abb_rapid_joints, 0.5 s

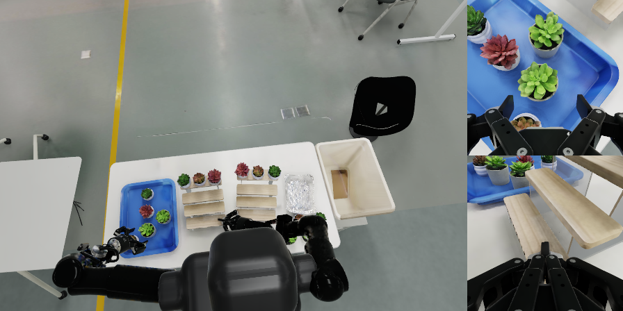R joints 38 -2 -19 62 -122 -24 -11, 263 77 68, 31 82 -49, 94 -35 1, 0. L joints -42 72 26 -77 -67 -20 21, 200 454 98, 36 -32 -87, -66 -75 0, 88. Camera 24 4 1356, 41 0 -91, -4 -100 -1
T_ROB_R: MoveAbsJ [38.4,-2.2,-19.2,62.1,-122.4,-24.0,-11.2], vmax, fine, tool0;
T_ROB_R: g_MoveTo 0.0;
T_ROB_L: MoveAbsJ [-41.6,72.0,26.0,-77.3,-66.7,-19.7,21.1], vmax, fine, tool0;
T_ROB_L: g_MoveTo 87.8;

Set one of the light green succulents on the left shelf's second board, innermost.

T_ROB_R: MoveAbsJ [37.6,-2.6,-17.6,62.1,-123.4,-22.7,-10.5], vmax, fine, tool0;
T_ROB_L: MoveAbsJ [-37.2,67.5,23.2,-70.1,-69.6,-22.3,23.3], vmax, fine, tool0;
T_ROB_L: g_MoveTo 88.3;
